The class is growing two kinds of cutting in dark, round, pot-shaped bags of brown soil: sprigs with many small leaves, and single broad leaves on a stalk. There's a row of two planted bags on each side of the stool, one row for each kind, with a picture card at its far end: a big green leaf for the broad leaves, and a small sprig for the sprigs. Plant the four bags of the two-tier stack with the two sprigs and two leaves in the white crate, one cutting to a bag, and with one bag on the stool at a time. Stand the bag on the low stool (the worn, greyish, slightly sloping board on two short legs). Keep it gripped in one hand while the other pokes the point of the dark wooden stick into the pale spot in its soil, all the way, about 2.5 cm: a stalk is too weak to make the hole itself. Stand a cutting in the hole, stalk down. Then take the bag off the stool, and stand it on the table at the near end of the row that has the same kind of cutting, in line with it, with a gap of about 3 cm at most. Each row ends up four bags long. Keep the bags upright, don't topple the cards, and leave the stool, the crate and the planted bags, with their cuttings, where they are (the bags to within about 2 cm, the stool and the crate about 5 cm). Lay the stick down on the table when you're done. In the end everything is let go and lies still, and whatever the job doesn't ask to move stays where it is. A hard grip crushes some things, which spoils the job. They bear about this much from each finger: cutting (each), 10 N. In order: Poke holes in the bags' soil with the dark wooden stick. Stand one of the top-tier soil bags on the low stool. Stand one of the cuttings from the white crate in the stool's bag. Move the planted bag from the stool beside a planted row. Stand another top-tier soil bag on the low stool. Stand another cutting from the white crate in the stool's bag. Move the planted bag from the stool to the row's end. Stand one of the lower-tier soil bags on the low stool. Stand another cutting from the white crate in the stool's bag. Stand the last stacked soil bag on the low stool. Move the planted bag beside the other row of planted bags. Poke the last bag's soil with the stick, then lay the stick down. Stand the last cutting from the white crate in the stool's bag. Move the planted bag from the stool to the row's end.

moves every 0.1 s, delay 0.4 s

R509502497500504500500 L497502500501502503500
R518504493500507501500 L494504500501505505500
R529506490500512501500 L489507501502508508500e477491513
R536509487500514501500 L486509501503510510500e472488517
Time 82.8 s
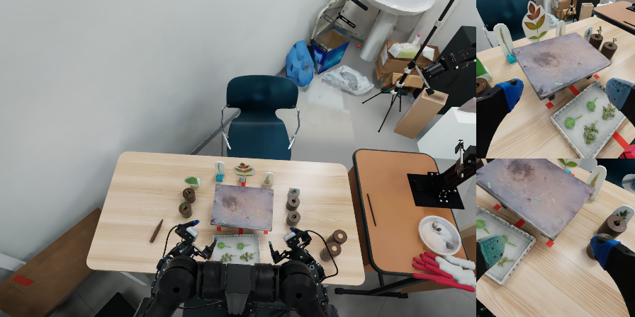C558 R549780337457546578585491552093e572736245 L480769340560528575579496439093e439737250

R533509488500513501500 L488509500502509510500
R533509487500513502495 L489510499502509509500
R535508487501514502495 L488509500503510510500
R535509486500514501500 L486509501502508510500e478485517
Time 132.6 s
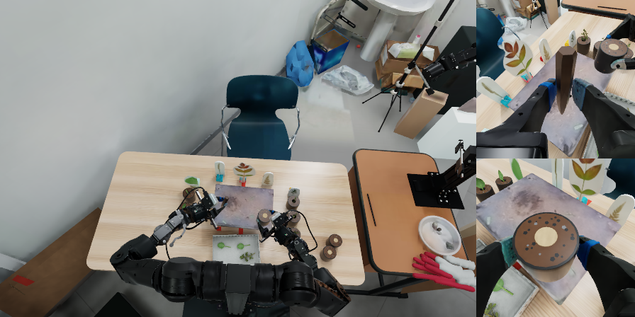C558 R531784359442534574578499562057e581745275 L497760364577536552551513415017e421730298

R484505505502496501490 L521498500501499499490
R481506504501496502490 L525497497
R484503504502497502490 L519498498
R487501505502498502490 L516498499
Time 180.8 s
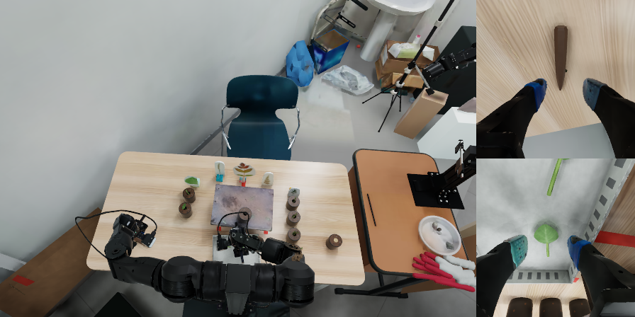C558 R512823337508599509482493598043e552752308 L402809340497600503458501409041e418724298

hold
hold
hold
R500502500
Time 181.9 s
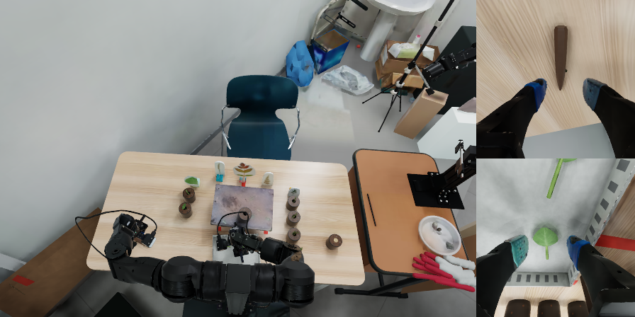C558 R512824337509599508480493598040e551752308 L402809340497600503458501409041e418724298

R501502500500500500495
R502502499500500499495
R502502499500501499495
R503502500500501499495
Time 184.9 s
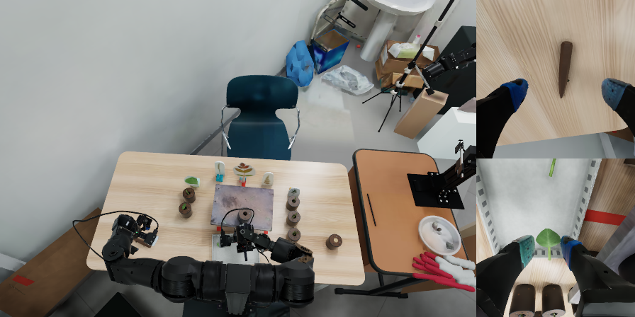C558 R514809337498599511486489598027e562750306 L409807339508600504466507406085e417721296

R504478505504505512500 L525494494500496489500
R504475503503506516500 L532491496501493486500
R507480505503505511500e521484493 L525493496500495490500
R505481505503505511500e519484493 L526493497500496490500
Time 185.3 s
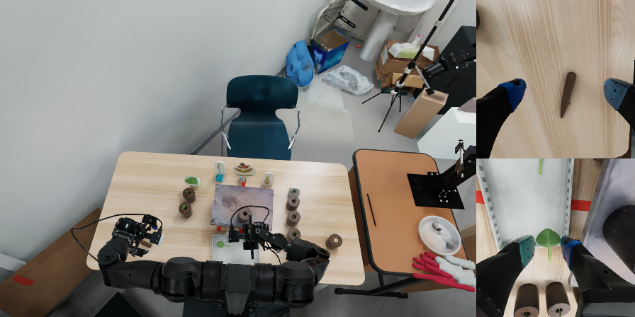C558 R518799339482597517496482598027e574745304 L419803337524597507475513404087e415718292

R502477505503505516500 L532491498501493486500
R505482507504505511500 L525493497501495489500
R505485505503505511500 L524494497500496490500
R501481505503506516500 L531491500501493487500
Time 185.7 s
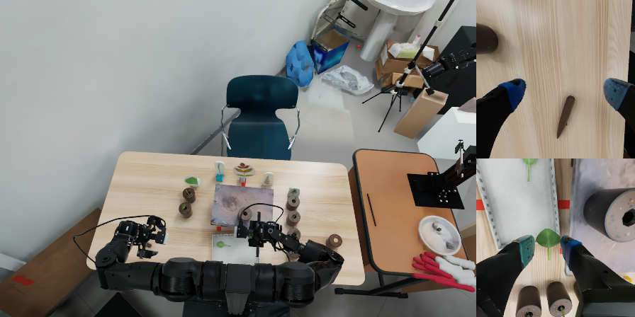C558 R519792340467592522506478597027e583740299 L429800335538592509486516402087e414716290

R505486506503505511500 L525493500501495489500
R503487505503505511500 L525493499500495489500
R501484506503506515500 L531490502501493486500
R503488506503505511500 L525493501501496490500
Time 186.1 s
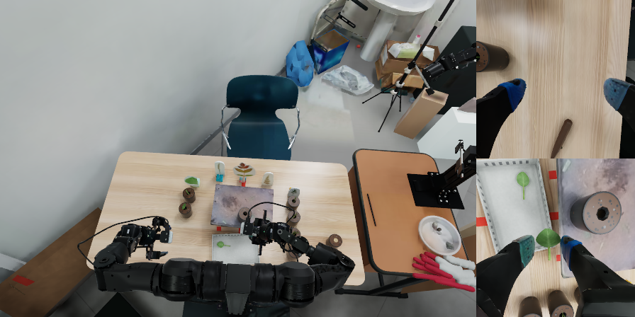C558 R520784342452583530516475596027e588735295 L439797335552584515498518402087e414715289

R502490506503505511500 L525494501501495490500
R501488508503506515500 L531490504501492486500
R503492507502505511500 L527493501500496488500
R503494508502506511500 L526493502500496489500
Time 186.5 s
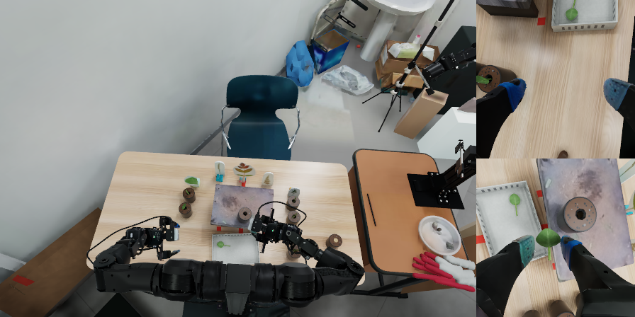C558 R522778344441572537527475593027e592730290 L450793336564574521510519402087e414714288

R500491509504507515500 L531491506501493486500
R502495507503506510500 L527492504501495489500
R502497507502505510500 L527493504501495489500
R499494510503506515500 L530490508501493486500
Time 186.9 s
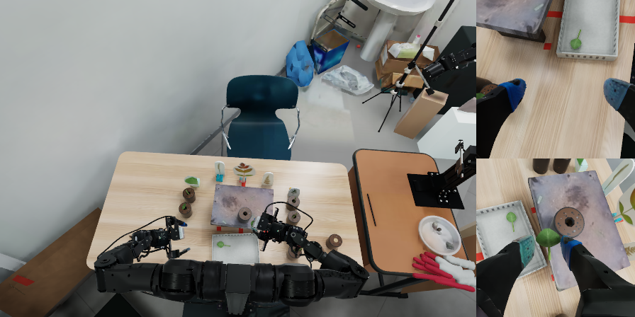C558 R521774346432559544537476590027e594728286 L459790337572564527521517404087e414716288

R500496509502506511500 L526492505500495488500
R498498508502505512500 L526492506501495488500
R496496510504506514500 L528491510501493487500
R498500508502506511500 L527492507501495489500
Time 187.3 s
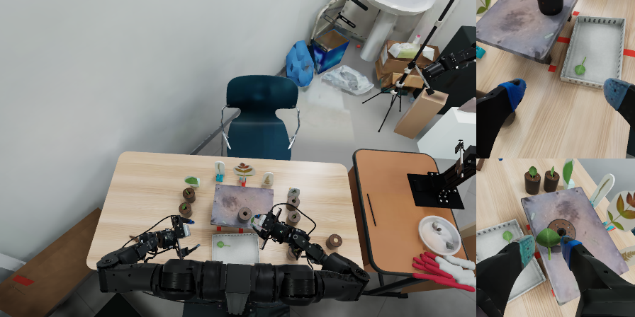C558 R521770349427544551547479586027e594729285 L469786340579551535533514406087e415719288

R497500507502505510500 L521493506501496491500
R497500508503504510500 L518494507501496491500
R496501507502504510500 L519494506500496491500
R498502506502504508500 L515495504500496493500
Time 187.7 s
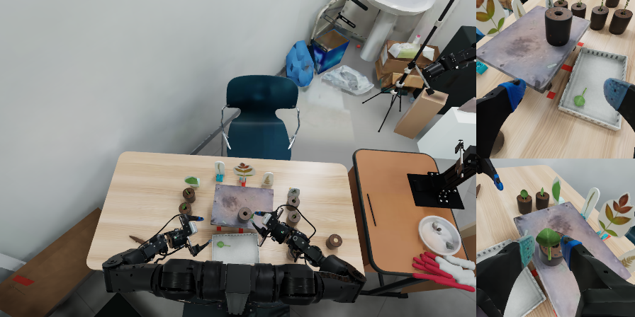C558 R521769352424530558556485581027e592732284 L480783343583537542542508410087e417724289

R498501504501503505500 L510497503500498496500
R497501505501503506500 L509497502500499496500
R496501506502503508500 L509497502500498496500
R496502506502504509500 L509497503500498496500
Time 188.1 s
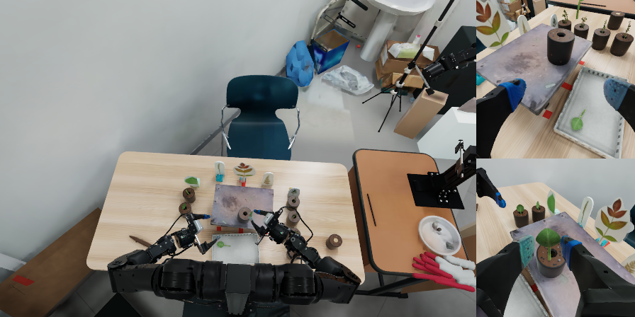C558 R520769355424517563562490578027e590736283 L486781346584527547548504412087e419729289

R497503506502504508500 L508497502500498496500
R498502504501502505500 L506498501
R498502504501502505500 L503499500
R496501504502503507500e489512497 L502500500
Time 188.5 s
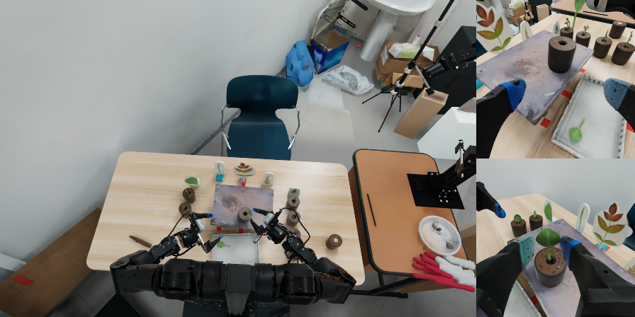C558 R519769357425509566566494575027e587739284 L489780347584523549550502414087e420731290

R496501503501502505500e491510497 L502500500
R498501501 L502500499
L502499499
hold
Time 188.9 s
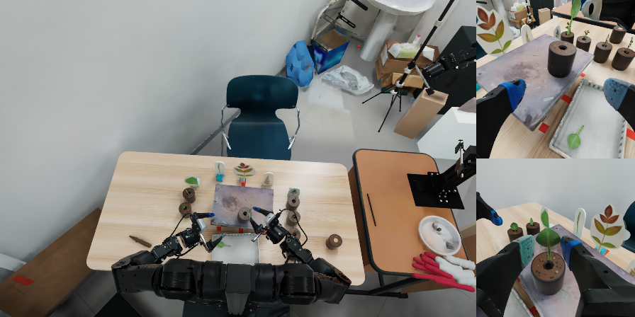C558 R518769359428501569569497572027e585742284 L491779348584521550552501414087e420732290

hold
hold
R498509501
R497517502
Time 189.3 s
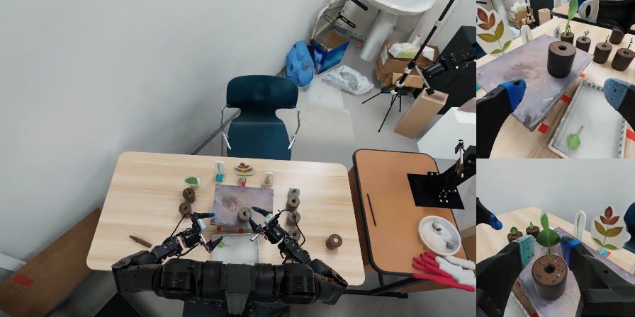C558 R518769359428499570570499572027e582745283 L491779347584521551552500414087e420732290

R497521502
R497519503
R498517503
R498516502
R499510501500500500514
R499504500500500500514
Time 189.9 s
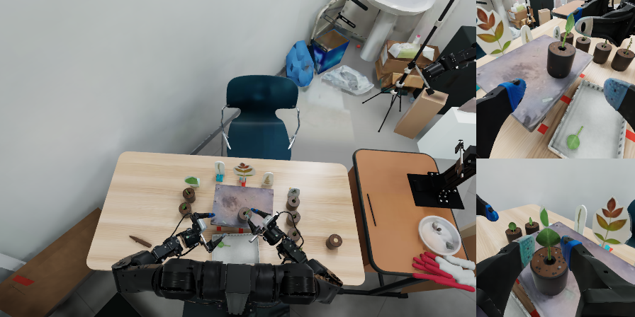C558 R517776359429499570570499571027e579747284 L491779347584521551552500414087e420732290

R499499500500499500509
hold
hold
hold
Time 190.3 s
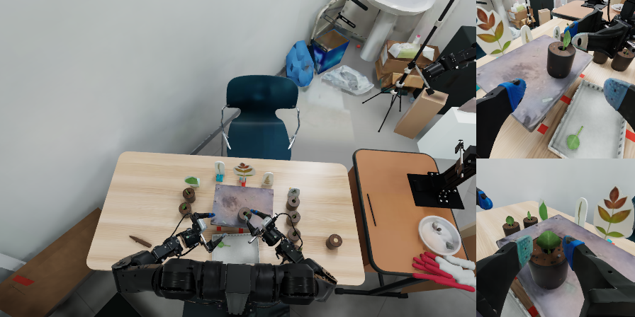C558 R517781360429499570570499571036e576749286 L491779347584521551552500414087e420732290

hold
L505501502500498502500
L510502505500497505500
R507499494 L520502507499495508500
R514498487 L525503510499492510500
R525496482499503500540 L526500511500493508500
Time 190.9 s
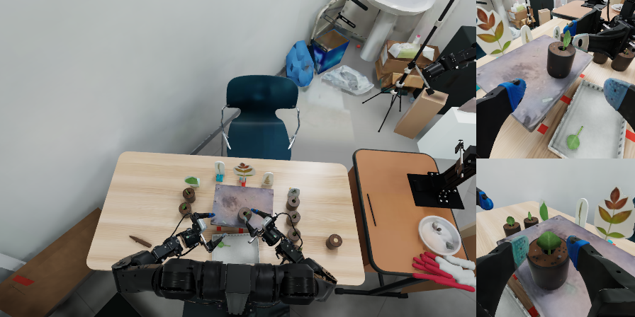C558 R517781360428499570570499572040e577749286 L491779348583522551552501415087e421733290

R530494481498505500540 L523500508500494508500
R529493483499505499534 L518501507500495507500
R530493487498508499515 L516500503500497505500
R534491491497512500506 L511501503500498504500
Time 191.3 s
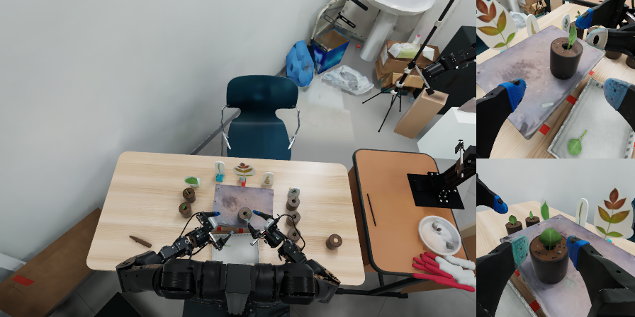C558 R520780357428499569569499572047e579747284 L498781351575532558560506420087e423736291

R533491492497512500500 L508501502500499503500
R533493492496512499500 L505501501
R535494492496513499500 L502500500
R531495492496512499500e508483485
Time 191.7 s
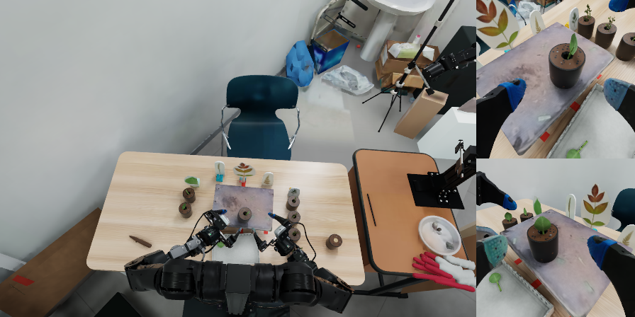C558 R531777351435502576576501565087e586740277 L505782353567539564565511425087e427741292

R530498492496512499500e506484486
R535500492495513499500
R531501493496511498500
R530503493496511498500
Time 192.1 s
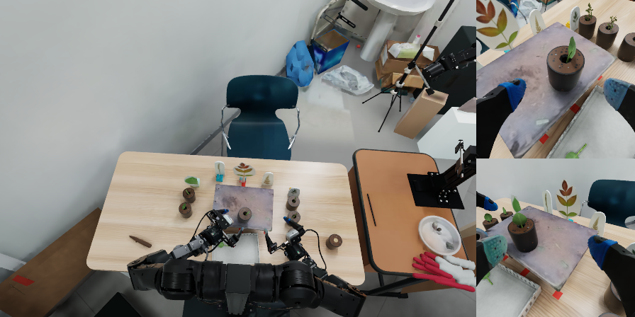C558 R545775348449506586586504551088e591732271 L506782354566540564566512426087e429742293

R533506492495513499500
R530506492496511499500
R529508492496511498500
R533511492495513498500
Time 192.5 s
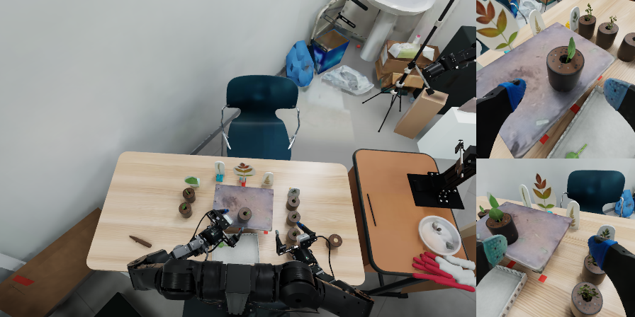C558 R557775344464512593593506535088e593726267 L506782354566540564565512425087e429742293

R531510493495512498500
R530512493495511498500
R533514493495512498500
R531514493495512498500
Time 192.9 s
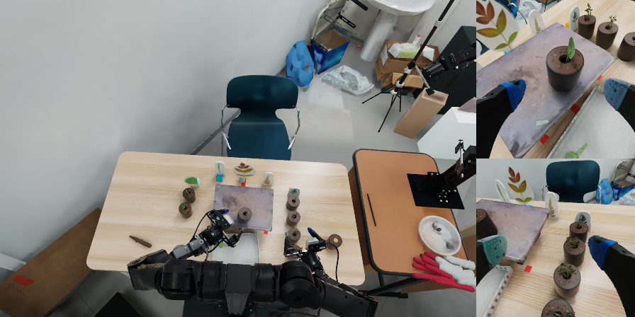C558 R568778341480518596598508519088e594723266 L506782354566540564565513425087e429742293

R530516493496512498500e494507490
R531519492495512498500e492511488
R531520492495512499500
R529521492496512499500
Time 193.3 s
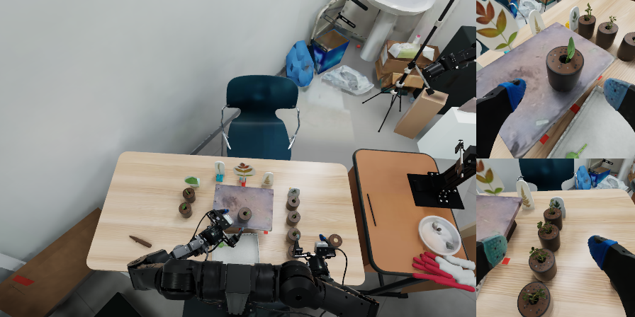C558 R580783338495526597600508503088e594722265 L506782354566540564565513425087e429742293

R530523492495513499500
R530523493495512499500
R518513496497507499500
R515513496498506499500
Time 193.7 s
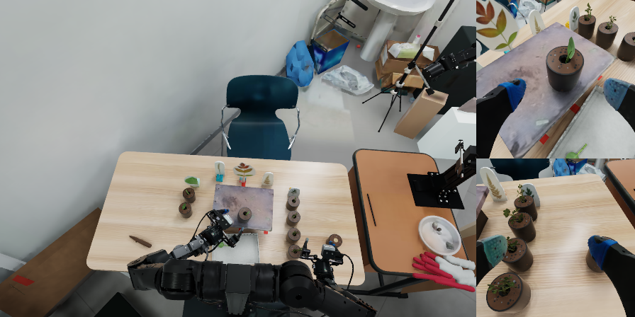C558 R591790335511532594599505486088e592725261 L506782354566540564565513425087e429742293

R516514496498507499500e490514496
R517516495497507499500e489514495
R515511497498506499500
R513508498499505499500
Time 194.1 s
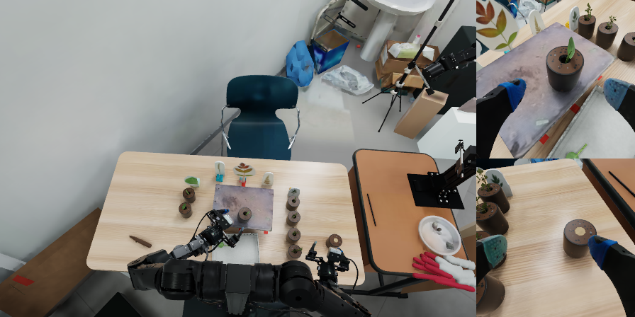C558 R601797332524537590596503473088e589729261 L506782354566540564565513425087e429742293

R508506498499504500500
R506505498499503500500
R506505499
R507506498499503500500
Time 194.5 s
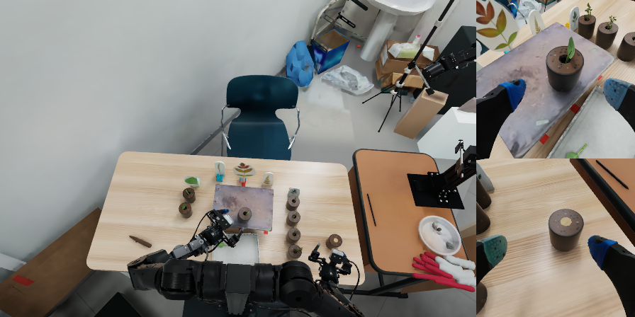C558 R606802331531540586594501466088e586734260 L506782354566540564565513425087e429742293

R507506498499503500500
R506506498499503500500
R505505498
R502503498e495504497
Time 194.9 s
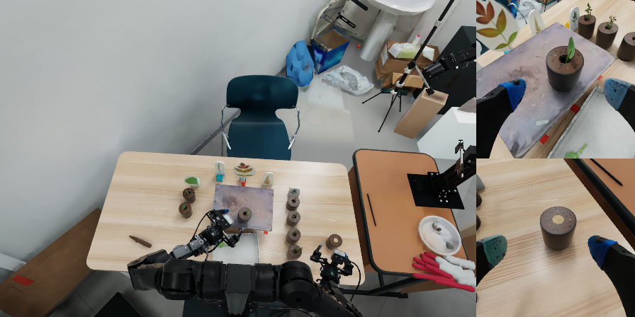C558 R609804330534540585593501463088e586735260 L506782354566540564565513425087e429742293

R501502499e496503496
hold
R501501498
hold
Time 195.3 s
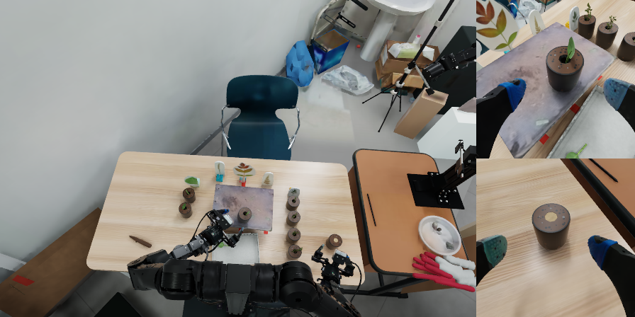C558 R610806330536541584592500461088e585737261 L506782354566540564565513425087e429742293

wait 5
R503506507 L504505504
R506513514 L508510508
R509518523 L513515512
R511522527 L515517514
R509515519 L510512510
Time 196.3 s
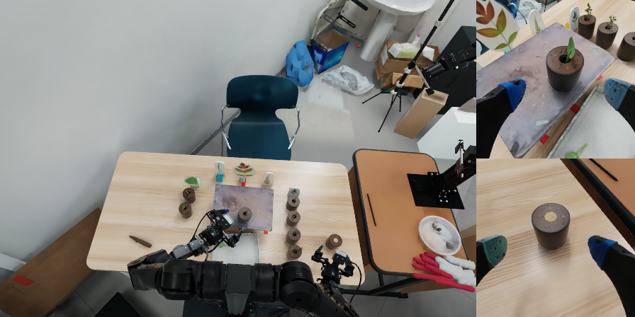C558 R611807330536541583592500460088e583738262 L506782354566540564565513425087e429743294

R508510515 L510512511
R508511515 L513516514499500501500
R504508511500501499460 L515515513
R503501506500501499460 L511512511
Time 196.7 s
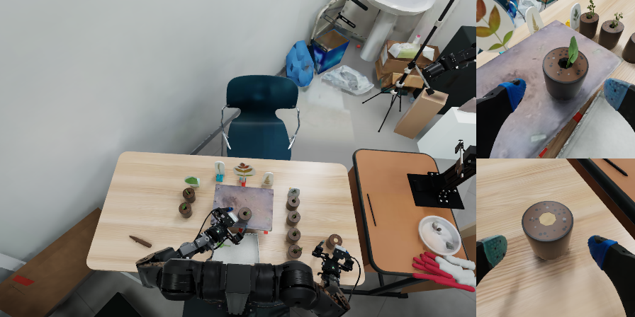C558 R614814338536541584592501460088e580745270 L511787358566540564565513425087e435747296

R501499501500500499469 L505507506500500500460
R501499500500500499488 L502503502500500500460
R501499500500500499487 L501501500500500499469
R501499500500500500487 L501501500500500499487
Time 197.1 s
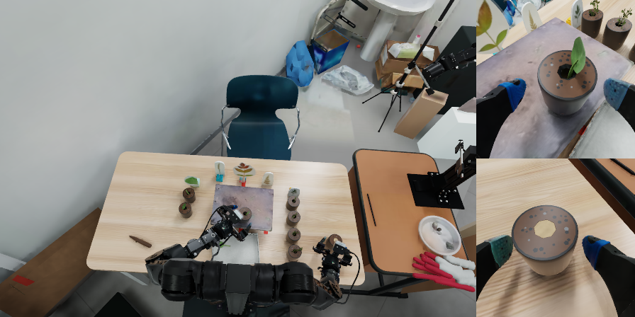C558 R616817342537541583591501460066e577749279 L516792363565541564565513425087e440750299

L501501500499500500487
L501501500499500500487
R500490499
R499480498
